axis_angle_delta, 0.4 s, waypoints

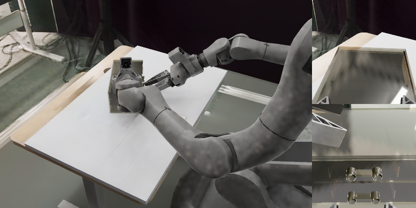R 564 -136 43, 74 42 -52, 49 -87 0, 47. L 621 -66 117, 52 -73 -45, -82 -58 0, 73. Camera 56 753 811, 36 -68 -64, -88 -48 1

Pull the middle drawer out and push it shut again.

right position: 0.2 0.1 0.8; rotation: 0.32 0.93 -0.20 0.3; gripper: 4.8
left position: -0.1 0.3 -0.8; rotation: 0.71 0.64 0.29 1.1; gripper: 7.2
